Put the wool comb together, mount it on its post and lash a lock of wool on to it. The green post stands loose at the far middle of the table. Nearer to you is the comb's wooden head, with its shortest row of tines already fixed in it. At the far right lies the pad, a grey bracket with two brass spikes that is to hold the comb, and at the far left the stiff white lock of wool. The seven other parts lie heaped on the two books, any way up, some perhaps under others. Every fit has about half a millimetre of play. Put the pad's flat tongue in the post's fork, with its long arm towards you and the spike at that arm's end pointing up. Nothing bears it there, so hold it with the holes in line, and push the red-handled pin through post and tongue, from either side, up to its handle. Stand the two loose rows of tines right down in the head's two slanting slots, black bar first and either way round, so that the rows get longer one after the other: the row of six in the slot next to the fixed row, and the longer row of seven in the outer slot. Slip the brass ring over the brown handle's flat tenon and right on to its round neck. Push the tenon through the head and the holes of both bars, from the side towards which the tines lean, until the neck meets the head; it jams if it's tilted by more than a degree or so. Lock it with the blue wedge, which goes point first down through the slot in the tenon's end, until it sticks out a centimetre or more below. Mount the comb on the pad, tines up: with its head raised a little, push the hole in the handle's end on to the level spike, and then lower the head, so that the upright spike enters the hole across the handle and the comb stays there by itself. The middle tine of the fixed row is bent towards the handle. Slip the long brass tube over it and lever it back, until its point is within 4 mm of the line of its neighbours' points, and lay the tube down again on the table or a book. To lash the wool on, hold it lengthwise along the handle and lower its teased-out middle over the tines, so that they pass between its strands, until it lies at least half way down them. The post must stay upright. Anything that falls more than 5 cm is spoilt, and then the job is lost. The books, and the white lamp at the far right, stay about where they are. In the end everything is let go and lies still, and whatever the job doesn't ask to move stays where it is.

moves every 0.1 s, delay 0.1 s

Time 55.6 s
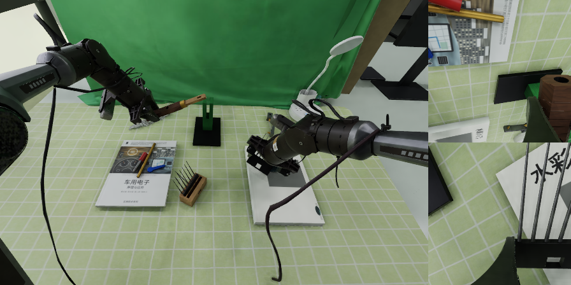C548 R537614333487590541586531459073 L458597361540588526489476596028

R479479510519477496490
R477479509519477496490
R475479507518476496490
R474479506518476497490
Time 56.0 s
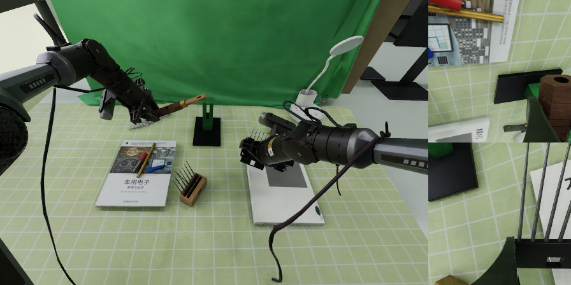C548 R531612335481584551595529488073 L458597361540588526489476596028

R472480504517476497490
R471481503517476497490
R469482500517476497490
R468483498517475498490
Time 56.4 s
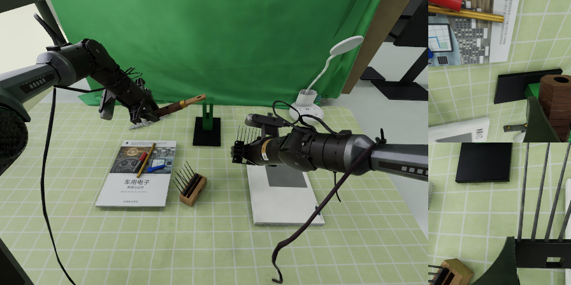C548 R523610335472578556596524515073 L458597361540588526489476596028

R466485496516475498490
R465486494515475498490
R464488492514475498490
R464490490514474498490
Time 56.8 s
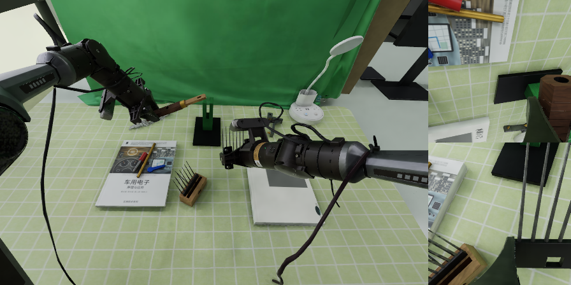C548 R514608333461572557590516541073 L458597361540588526489476596028

R464492487513474498490
R463492485513474498490
R463493482513474499490
R463494480513474499490
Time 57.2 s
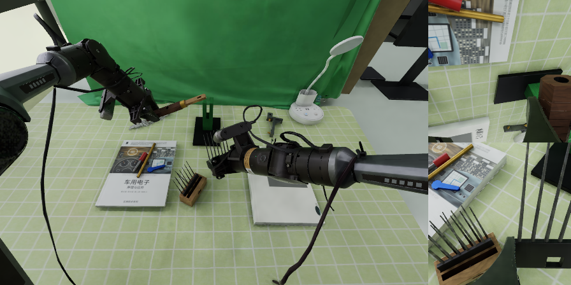C548 R504609329450568553576507564073 L458597361540588526489476596028

R464494478513474500490
R466494477511475501490
R475493483508482502490
R478493484507485502490
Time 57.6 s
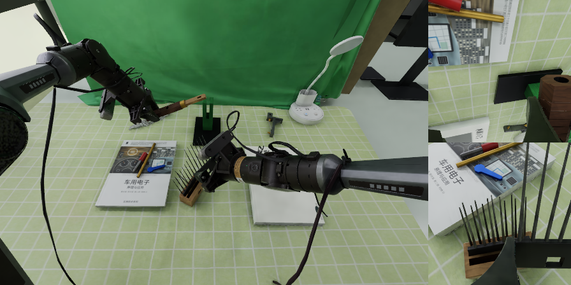C548 R495611323439565546558496582073 L458597361540588526489476596028

R480493485506486503490
R480494485506486503490
R483493488505489503490
R486495490504491503490
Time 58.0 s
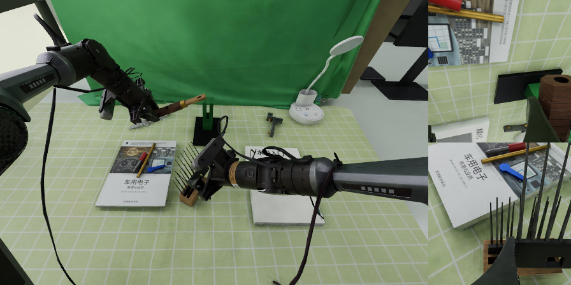C548 R491612319435564541548493587073 L458597361540588526489476596028

R488496492504493503490
R489497494503494504490
R490497494503494504490
R491494495502495504490
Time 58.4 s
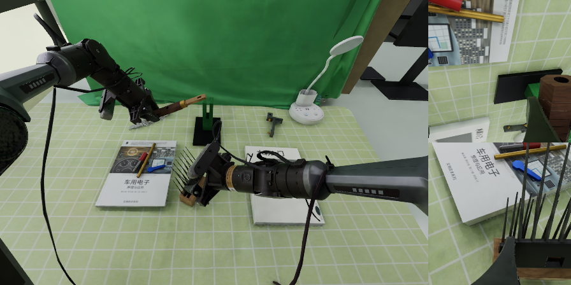C548 R489614318434564539544491589073 L458597361540588526489476596028

R492494497502497504490
R493495498502498504490
R493494498502498504490
R494492498501498504490
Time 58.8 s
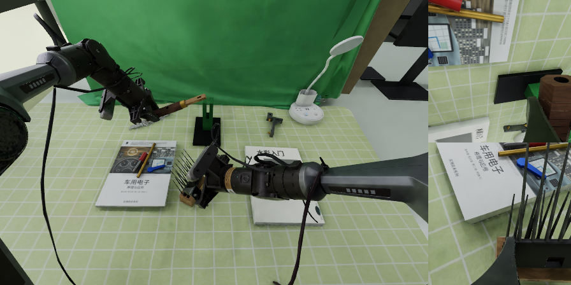C548 R488616318433563538543490590073 L458597361540588526489476596028

R495492498501498504490
R495492498501498504490
R495492498501498504490
R495491497501498503490
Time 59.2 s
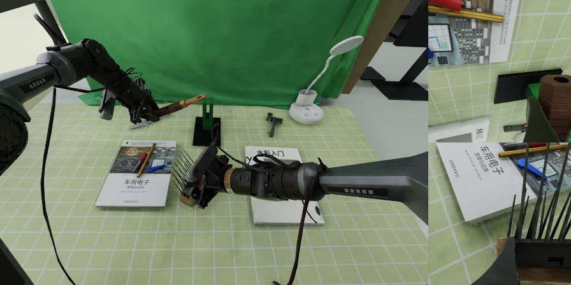C548 R488616317432563538542491590073 L458597361540588526489476596028

R496492498501498503490
R497493499501499502490
R497493500
R499495500
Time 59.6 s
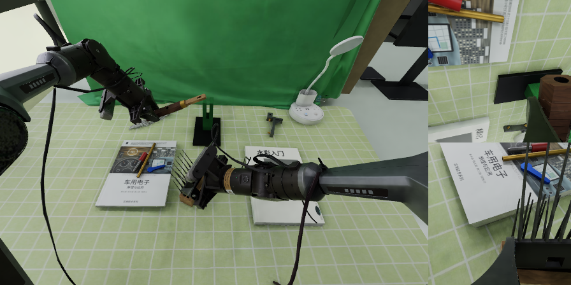C548 R487615317431562537541491591073 L458597361540588526489476596028

R499496500
R499497500
hold
hold
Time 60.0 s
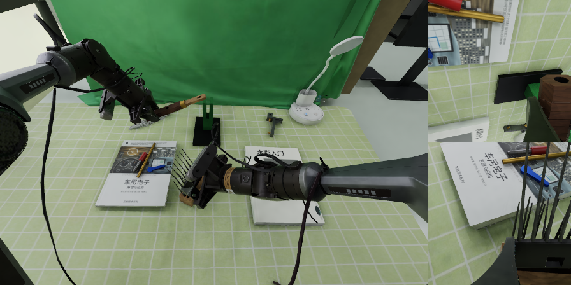C548 R487614317430561538541491591073 L458597361540588526489476596028

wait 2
R501501500500500501490
R501502500
R502503499500499502490
R502505498
R503506498
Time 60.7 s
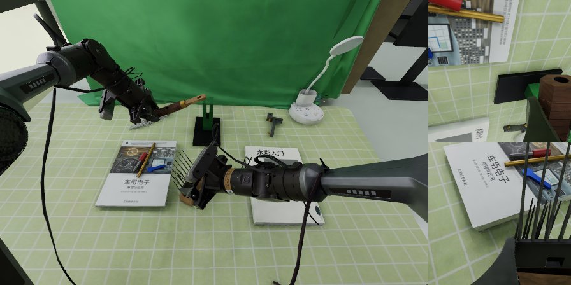C548 R486614316429560537540492591073 L458597361540588526489476596028

R504507500
R504507501
R503506502
R503506502
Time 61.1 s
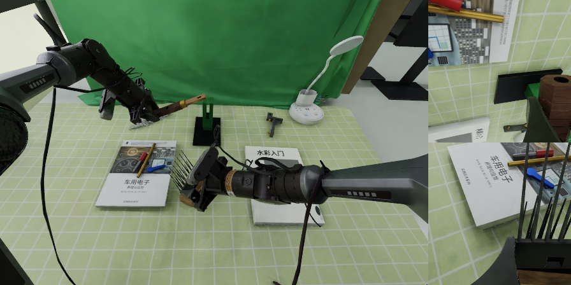C548 R486614315428559537540492591073 L458597361540588526489476596028

R502506502
R501507502
R499507502
R499505501
R498503501
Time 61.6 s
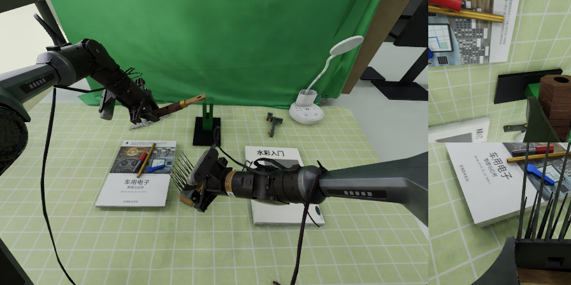C548 R487616316429560537540492591073 L458597361540588526489476596028

R498501501
hold
R498501499
R498501497
R498501496
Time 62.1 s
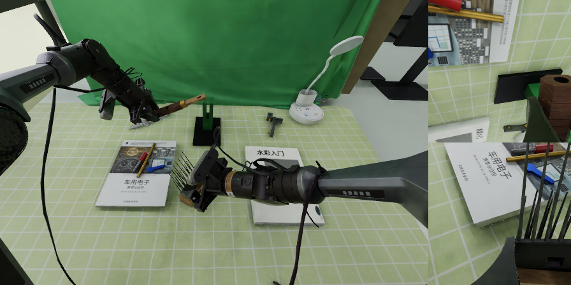C548 R487616316429560537541492591073 L458597361540588526489476596028

R498501495
R498502495
R499502496
R500502496
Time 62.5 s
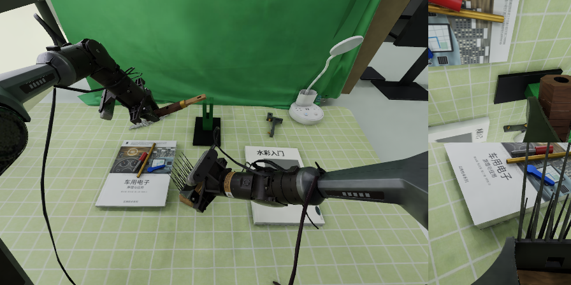C548 R486616316429559538541492591073 L458597361540588526489476596028

R500502496
R500503497
R501504497
R502505497
R502505498
R502506498
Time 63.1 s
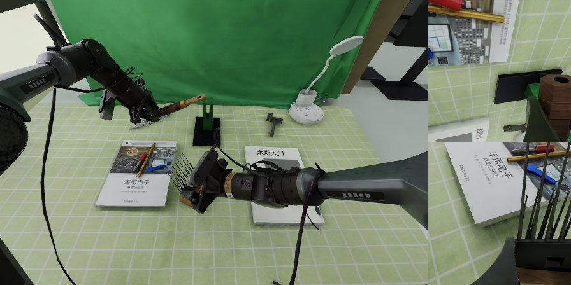C548 R486616315429559537541492591073 L458597361540588526489476596028

R503507499
R503506499
R502505499
R501504500498501501490
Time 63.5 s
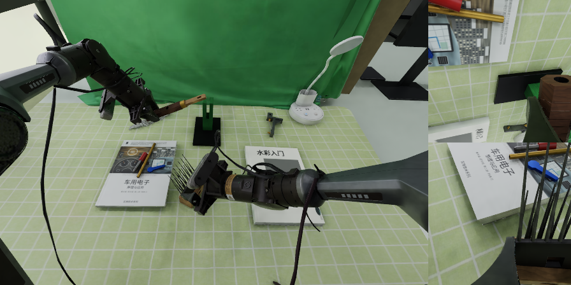C548 R487617315429559537540492591073 L458597361540588526489476596028

R502504501496502502490
R503505501495502502490
R503506501493503503490
R504506501495502502490
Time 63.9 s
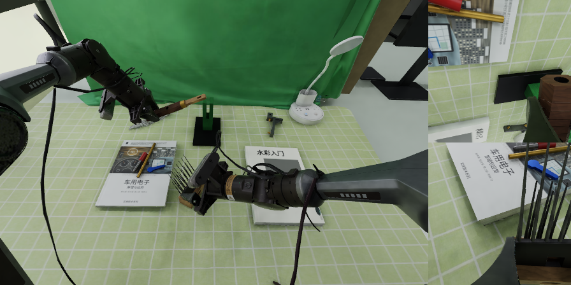C548 R487618314428559536542496591073 L458597361540588526489476596028

R504506501496502502490
R503505501
R502503501
R502501502
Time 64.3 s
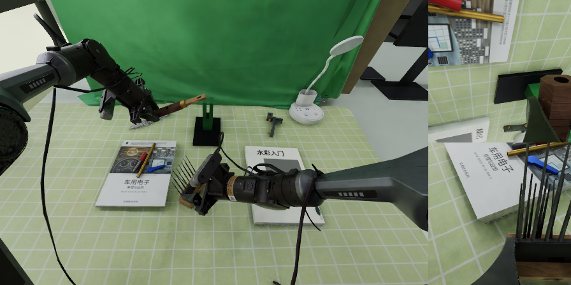C548 R487619314428559535543500590073 L458597361540588526489476596028

R501501501
R501501502
R501501501
hold
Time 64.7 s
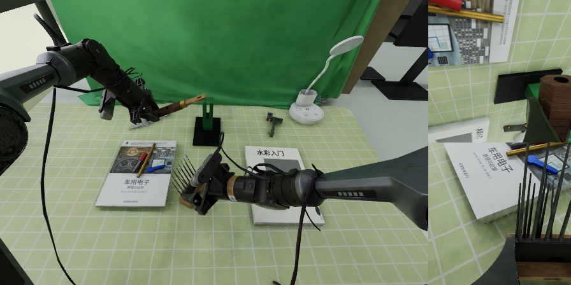C548 R487619314427559535544500590073 L458597361540588526489476597028

hold
hold
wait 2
R501501501500500499514
R501501501500500499509
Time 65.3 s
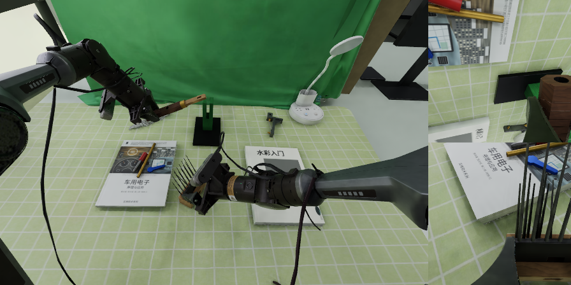C548 R488619315427559535544500590074 L458597361540588526489476597028

R501501500500500499507
R500500500
hold
hold
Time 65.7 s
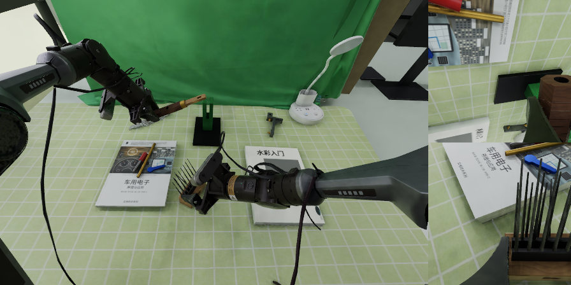C548 R488619315428559535544500590082 L458597361540588526489476597028

hold
hold
hold
R498499500
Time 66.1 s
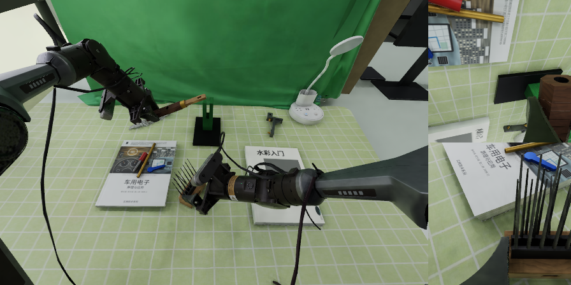C548 R488619315428560535544500590082 L457597361540588526489477597028

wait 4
R503497498 L499501499501501502490
R507495497 L498503498501503504490
R516490494500501499500 L495508496502506508490
R524486491 L493511494503510512490
R530490497501505493517 L491514493504512515490
R533496503502508489517 L490513493505514517490
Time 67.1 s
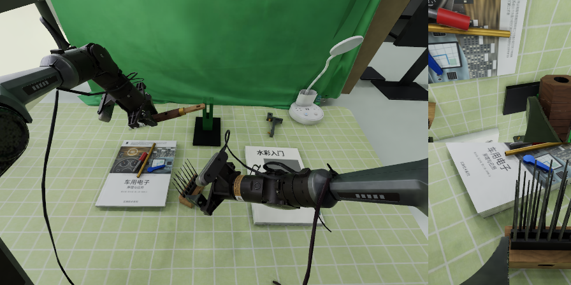C548 R493615313429561536545499589090 L455602358532592523499476597028

R535503506502510484509 L489512493506514518490
R535506506500511481500 L489512494506514518490
R530507504497509479500 L489511494506514517490
R523506501494507479500 L489510495506513517490
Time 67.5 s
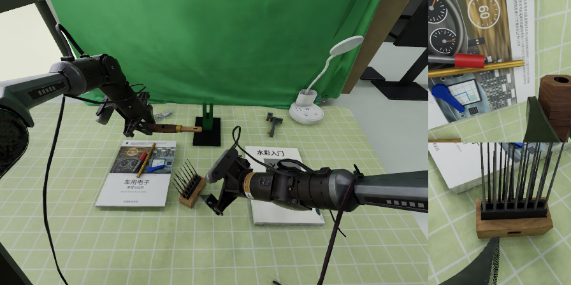C548 R504617316447573544554488584099 L452608355518596521519475595028

R506501498490503482500 L491506497505511513490
R493498494486499484500 L494502499505508509490
R483497490485496490500 L497498501504505505490
R481499489487494494500 L500496502503503503490
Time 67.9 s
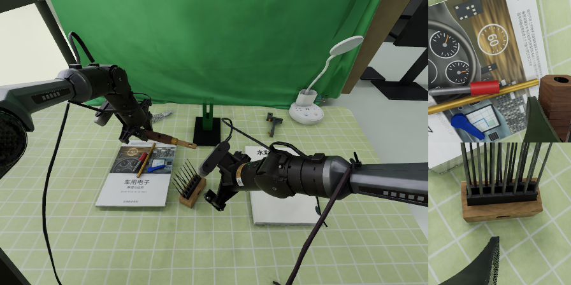C548 R503615316462585536553488584099 L449611353509597522530476592028

R483500489490494496500 L501495503503502501490
R485500491492495497500 L501494503503501501490
R488500493493496498500 L501494503
R491500494495497499500 L501495503
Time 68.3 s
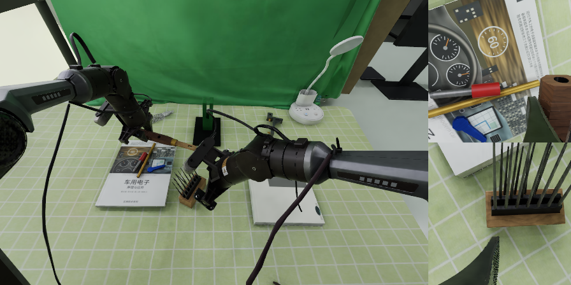C548 R498615314463589526548494588099 L449611353508597523531476592028

R492500495496497499500 L501495502
R493500495496497500500 L501497501
R492500495496497500500
R492499495496497500500
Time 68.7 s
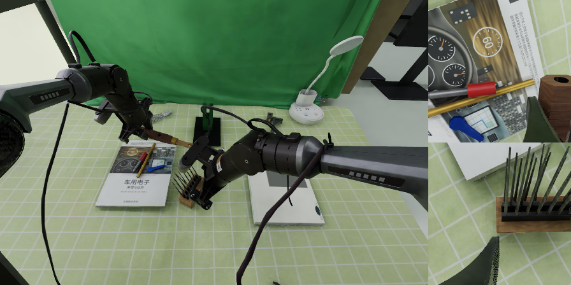C548 R495614313463590521546498589099 L449610354508597525532474591028

R494500496497498500500
R496500496
R498501497
R499502497
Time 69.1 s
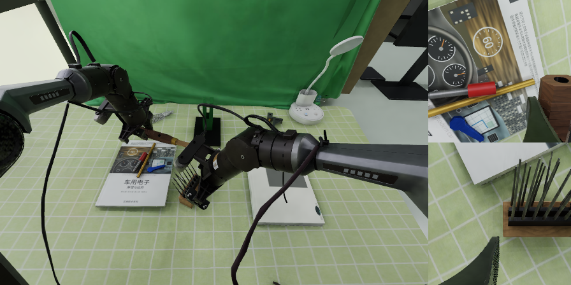C548 R494614312463591519545499590099 L449610354508597525532474591028

R499501498
R499501498
R500501498
hold
hold
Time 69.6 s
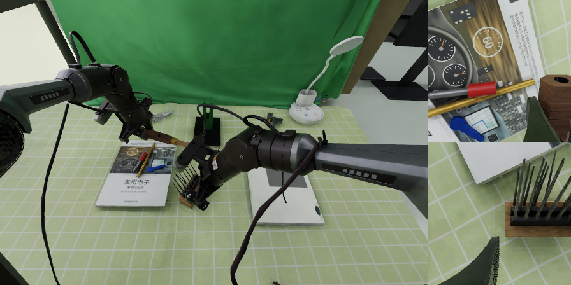C548 R493614312462591518544500590099 L449610354508597525532474591028

hold
R498506501
R496511502
R492518504
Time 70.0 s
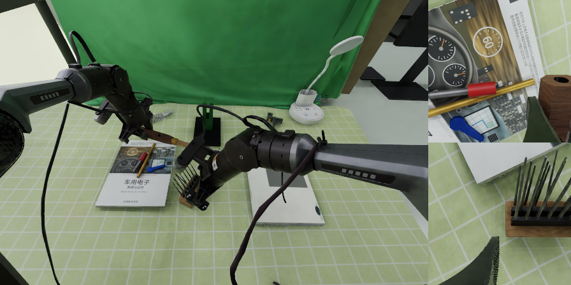C548 R493616312463591517544501590099 L449610354508597525532474591028

R489520506
R488518507
R490514507
R491510506
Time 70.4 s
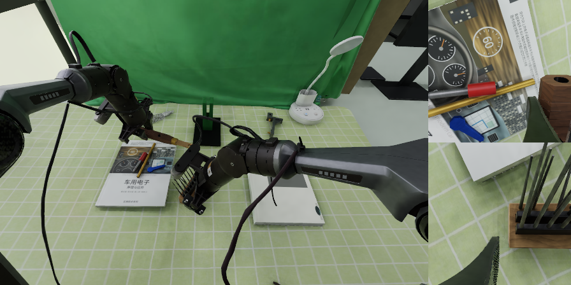C548 R491623312464592517544501590099 L449610354508597525532474591028

R492507506
R492506506
R493506505
R493505505
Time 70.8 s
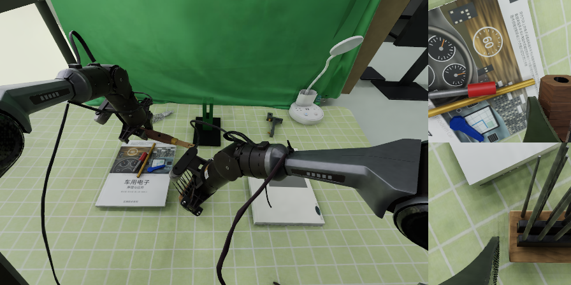C548 R490626313464592517544501590099 L449610354508597525532474591028

R494503504
R494502505
R495502505
R495501504
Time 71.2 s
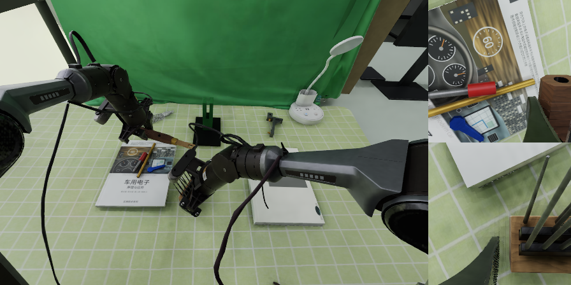C548 R489628313464592517544501590099 L449610354508597525532474591028

R496499504
R497498503502500502460
R497497504502500502460
R497497503502500501460
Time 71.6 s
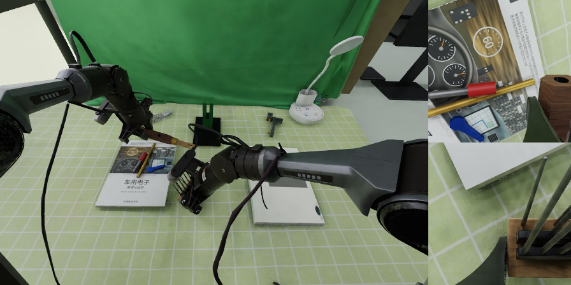C548 R489629314464592517544501590086 L449610354508597525532474591028

R498497503501501501460
R498498503501501501460
R498498503
R498498502
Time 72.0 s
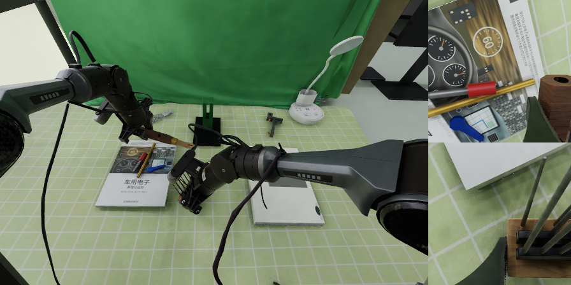C548 R488629314464592517544501590086 L449610354508597525532474591028

R498498502
R499498501
R499498501
hold
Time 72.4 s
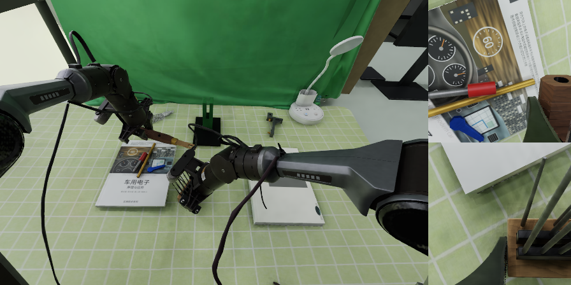C548 R488628314463591518544501590086 L449610354508597525532474591028

hold
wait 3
R500495500
R501490500
R507480501501500499490
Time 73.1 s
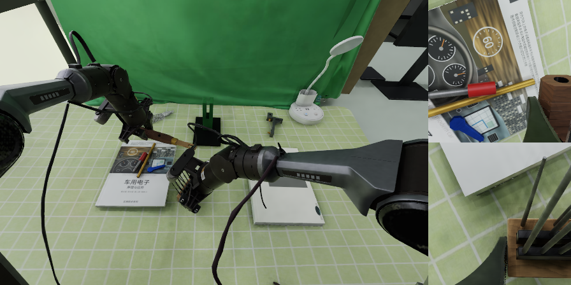C548 R488628314463591518544500590086 L449610354508597525532474591028

R514471502502500498490
R525470506506501497490
R535474510508502496490
R543480512509503494490
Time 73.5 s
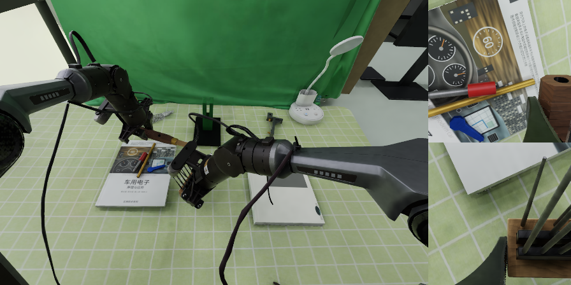C548 R491619315464591522544496590086 L449610354508597525532474591028

R535489509506503495490
R534489509506503495490 L502500500
R537488509507503495490 L504500499500501500490
R543486511509503494490 L505500499
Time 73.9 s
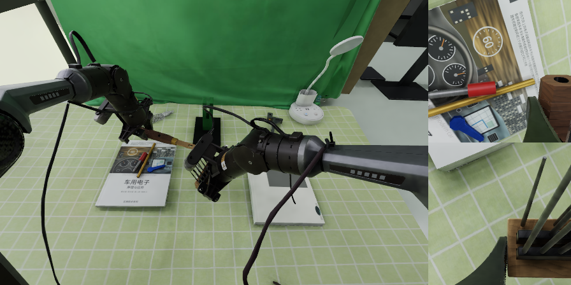C548 R503614319470590532545485588086 L450610354508597525532474591028

R535489510507503495490 L504500499
R529490509506502496490 L517499496500505500490
R524491507506502497490 L529498493500508499490
R520494504504502498490 L530498493500508499490
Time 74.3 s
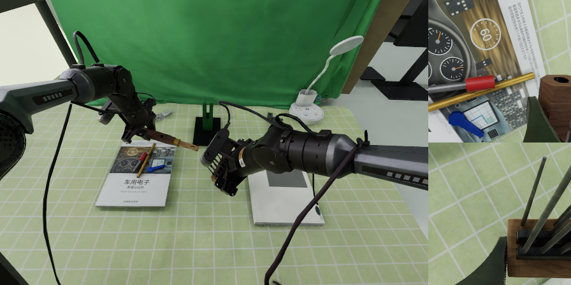C548 R513610322475588539546475585086 L454610353509597524536474590028

R513497503503502499490 L529498492500507499490
R508499502 L525499492500507500490
R505500501 L523499493500506500490
R504500500 L520499494500505500490
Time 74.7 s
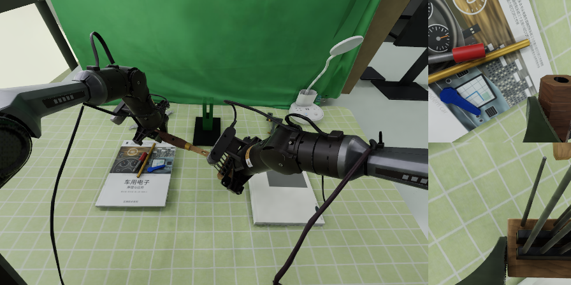C548 R515609322476588541546473584086 L462609351511596524543474587028

R504500500 L516499495500504499490
R504500500 L513500496500503499490
R503500500 L509500498
R502500501 L508500498500502500490
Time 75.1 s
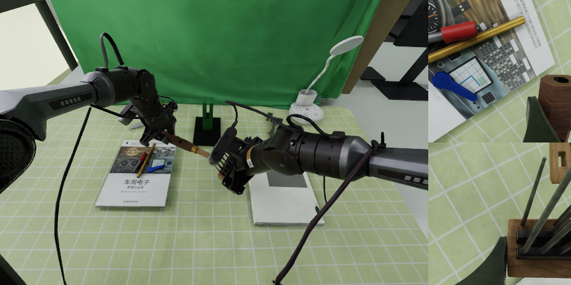C548 R516609322476588542547473584086 L468609349512596524547473584028

L508500498
L509499498500502500490
L510500498500502500490
L507500499
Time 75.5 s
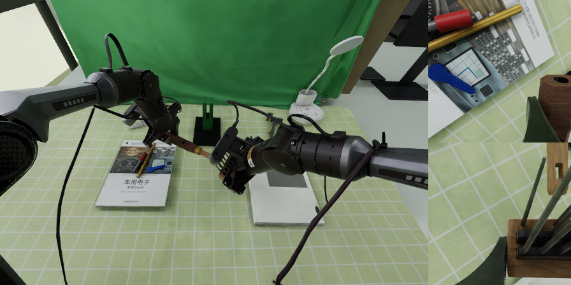C548 R516609323476588542547473584086 L470609348513596523549473583028

L504500500
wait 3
R498500500
R496501500
R493501500500500501490
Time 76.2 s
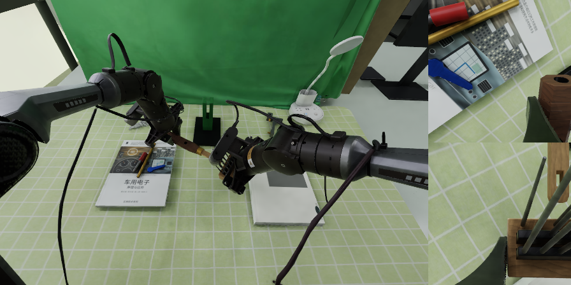C548 R516609323476588542547473584086 L471609348513596524549473583028

R491502501
R490502502
R490501502
R492501502
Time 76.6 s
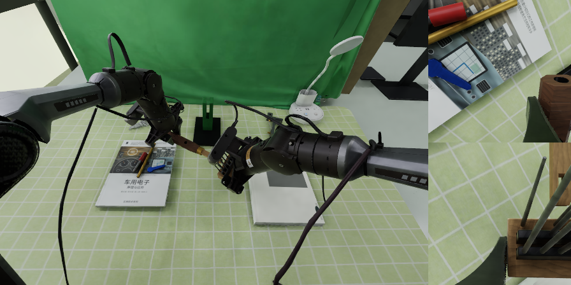C548 R515609323476587542548473583086 L471609348513596524549473583028

R494501501
R496501501
R496501500
R496501501
R496501500
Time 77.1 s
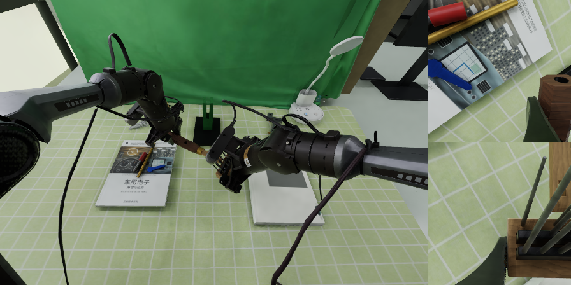C548 R514609323476587542548473583086 L471609348513596524549473583028

R498500500
hold
R500500500
R500500500
